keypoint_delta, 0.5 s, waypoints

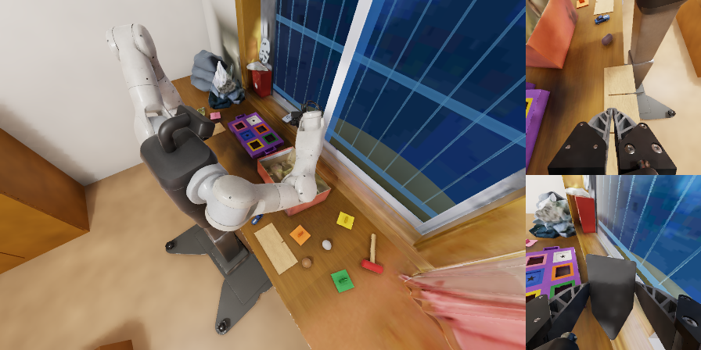R 209 698 866, -3 56 83, 98 -12 12, 64. L -315 800 686, 36 88 -32, -83 14 -54, 0. Camera 913, 0 82 58, 100 0 0

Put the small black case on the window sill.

R514536509568498509490519478 L500500500
